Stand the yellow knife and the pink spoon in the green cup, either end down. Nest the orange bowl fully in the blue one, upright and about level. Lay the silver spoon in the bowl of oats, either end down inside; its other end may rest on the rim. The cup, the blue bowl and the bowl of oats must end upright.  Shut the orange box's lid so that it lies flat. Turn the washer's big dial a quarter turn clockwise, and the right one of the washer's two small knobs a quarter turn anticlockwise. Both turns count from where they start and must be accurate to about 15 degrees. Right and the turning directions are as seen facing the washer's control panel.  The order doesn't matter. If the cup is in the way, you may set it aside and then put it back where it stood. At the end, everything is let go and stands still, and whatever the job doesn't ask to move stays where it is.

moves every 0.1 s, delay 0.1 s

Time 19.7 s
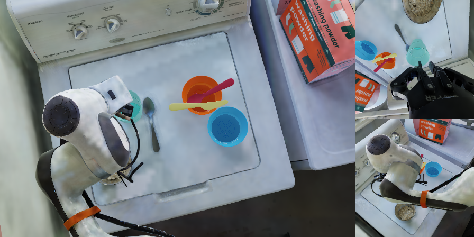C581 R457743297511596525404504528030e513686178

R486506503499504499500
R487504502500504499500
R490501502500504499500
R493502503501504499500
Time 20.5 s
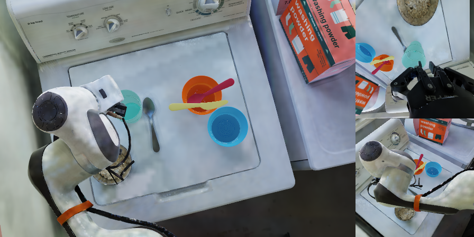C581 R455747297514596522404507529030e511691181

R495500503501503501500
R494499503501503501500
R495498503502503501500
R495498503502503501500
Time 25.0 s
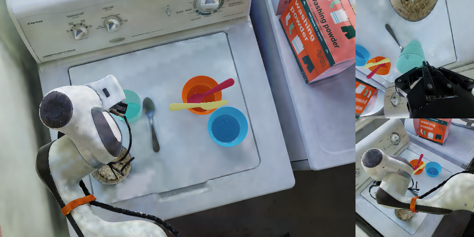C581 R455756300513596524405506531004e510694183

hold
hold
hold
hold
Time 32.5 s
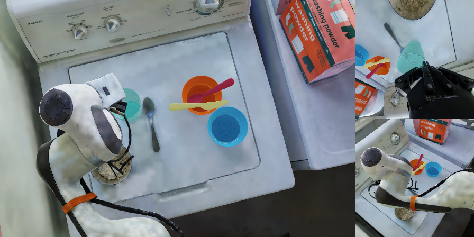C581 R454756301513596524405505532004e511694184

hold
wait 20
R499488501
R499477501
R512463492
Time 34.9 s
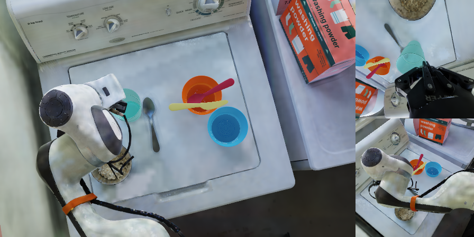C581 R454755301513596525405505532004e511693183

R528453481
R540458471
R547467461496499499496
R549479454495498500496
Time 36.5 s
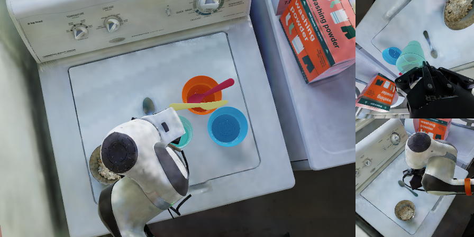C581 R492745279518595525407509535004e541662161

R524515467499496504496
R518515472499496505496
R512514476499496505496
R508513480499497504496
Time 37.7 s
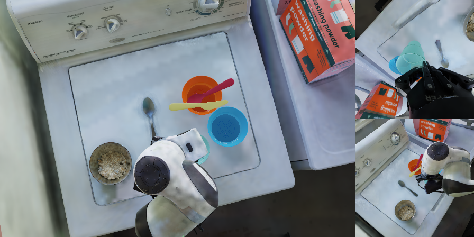C581 R501756270516596524406507534004e555658159

R499500494500498502496
R499499494500497502496
R499498495500497502496
R499498495500497502496
R499498495500497502524
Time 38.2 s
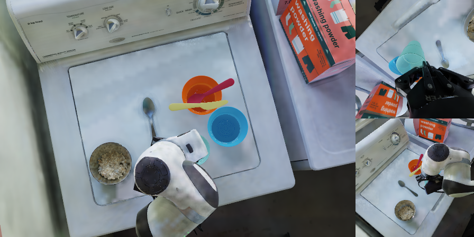C581 R501756270516596524406507534004e555658159

R499498495500497502524
R500499495500498502523
R500499495500498501514
R500499496500498501505
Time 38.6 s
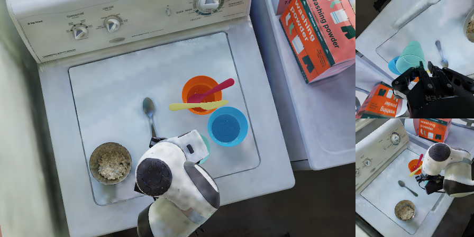C581 R501756269514596524406506533028e557658159

R500499497
hold
hold
R501501502
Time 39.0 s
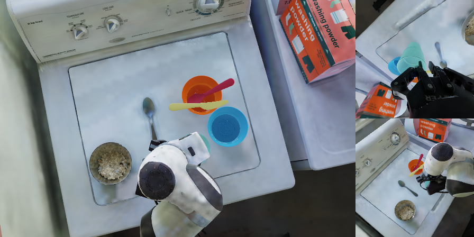C581 R501756268513596524405505531028e559658159

R501501502
R501501502
R500501502
R500500502
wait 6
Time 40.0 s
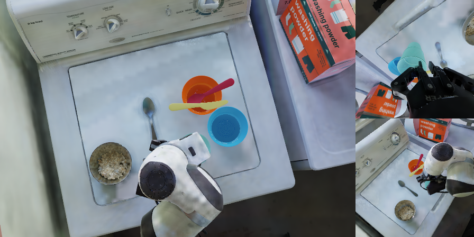C581 R501756268513596524405505531028e559658159

hold
hold
R500499501
R500499501
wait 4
R499489498
R498478496
R490462507503501502500
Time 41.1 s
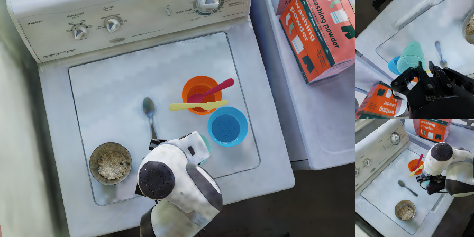C581 R500755270513596526405505531028e558658159

R484450516506502505500
R479446530510504508500
R476448538512505510500
R475463542512505510500
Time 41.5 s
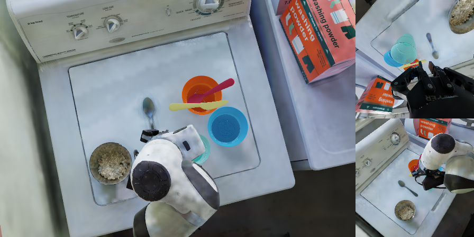C581 R494740278507594535406495532028e557658159

R473479544511505510500
R472492544511505509500
R478500532507504506500
R478504533507503505500
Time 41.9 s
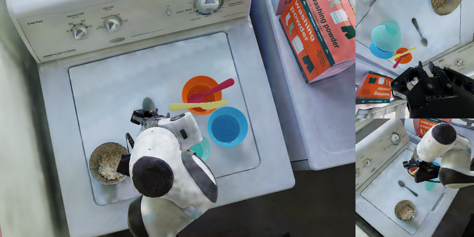C581 R488733290500589546408483534028e552659160

R477506536508503507500
R474506542510503508500
R481506533507502506500
R480508534507502506500
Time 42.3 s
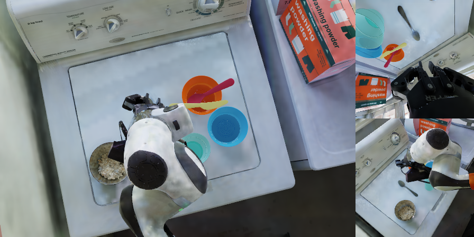C581 R482735299496584553410474535028e542662163

R478509536508502507500
R475510541509502508500
R481509532507501505500
R480512534507501505500
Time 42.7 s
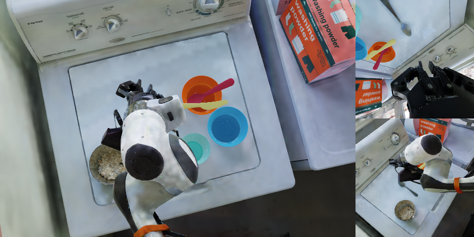C581 R476738309492579560413465535028e534667167

R478512536508501506500
R475513541510501508500
R481510533508501506500
R480512534508501506500
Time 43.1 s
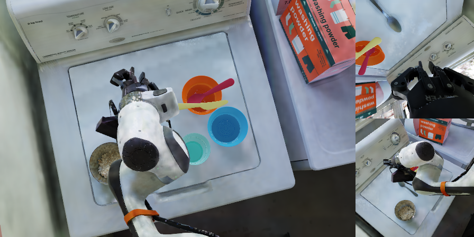C581 R471742318489574567416457533028e527673172

R478512536508502506500
R475512541509502508500
R480509533508502506500
R479511535508502507500
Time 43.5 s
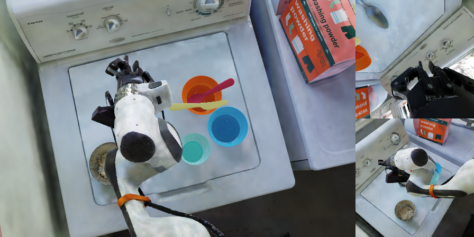C581 R466746328486568572418451530028e521680179

R476511537509502508500
R473512542510503509500
R478509534508502508500
R478511536508502507500
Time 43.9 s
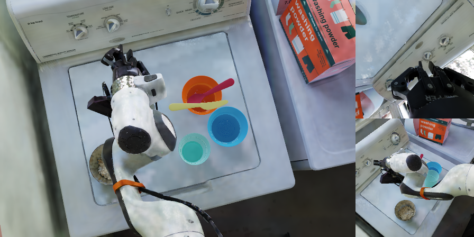C581 R462750337484561578422444528028e516690186

R477511535508502507500
R477509536508502507500
R480506528506501506500
R483506525505500505500
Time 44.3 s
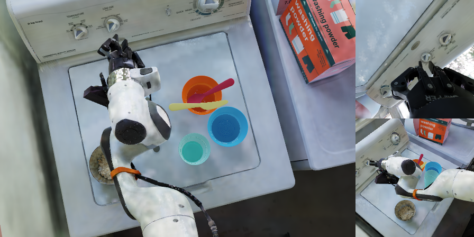C581 R458755346483556582425439526028e514700192

R485504522504500504500
R486502520503500504500
R487502517502500503500
R489502512501500503500
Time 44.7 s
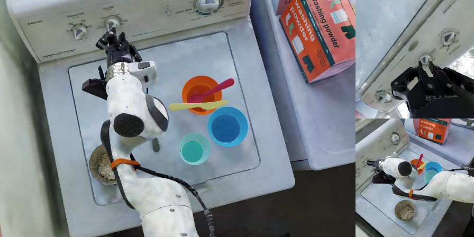C581 R456757351483552583426437524028e513708196

R490502510
R490503509
R490503508
R491503507
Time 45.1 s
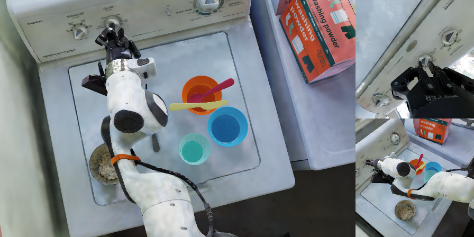C581 R455758354482551584426436523028e514713199

R491503506
R491503505
R492502503
R492501501
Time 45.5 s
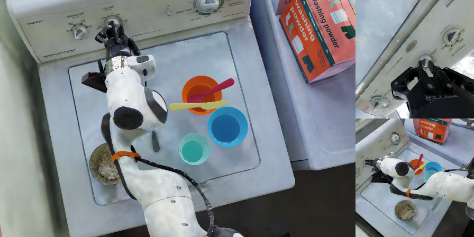C581 R455759356482551584426436523028e515716201

R493500500
R493500499
R493500498
R494500498
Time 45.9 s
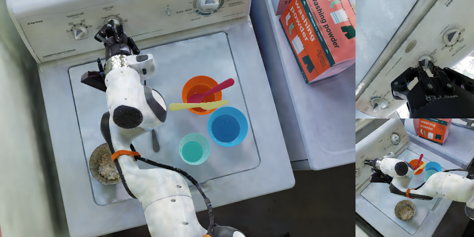C581 R454759356482551584427436524028e515717201

R496500499
hold
hold
hold
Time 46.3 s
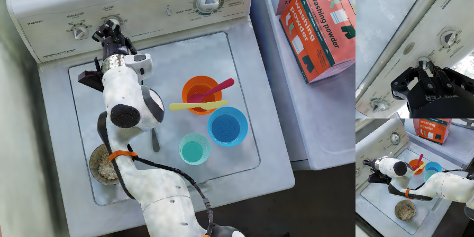C581 R452759356481552583428435524028e515717201

hold
hold
hold
hold
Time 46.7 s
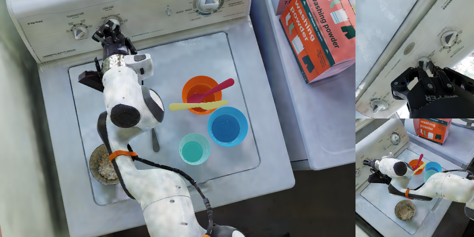C581 R453759356482552583427436524028e515717202

hold
hold
hold
R500500499500500500482
R500500500500500500482
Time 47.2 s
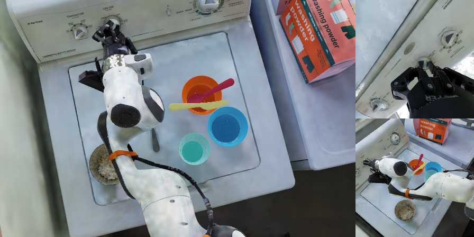C581 R453759356482552583427436524026e515717202

R500500500500500500484
R500500499500500500493
hold
hold
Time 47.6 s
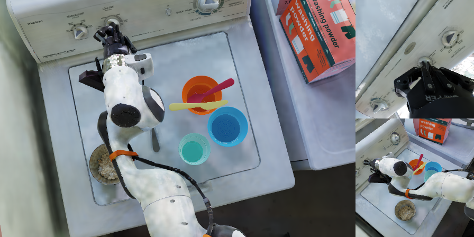C581 R453759356482552583427436524009e515717202

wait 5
R499499499502494492500
R499499499504489484500
R499499499507482472500
R500498500509477464500
R500497500510473459500
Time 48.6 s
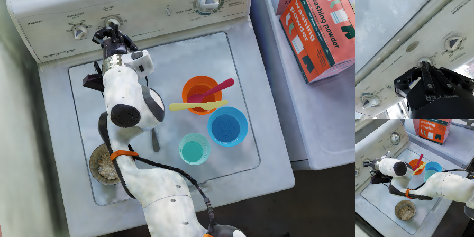C581 R453760356482552583412454510010e516717202

R500497500511471456500
R500497500511471455500
R500497500511470455500
R500497500511470454500
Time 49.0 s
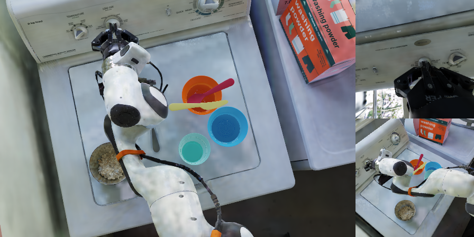C581 R453760356482552583402497480010e518715204

R500497500512470454500
R500497500512470454500
R500497500512470454500
R500497500510474459500
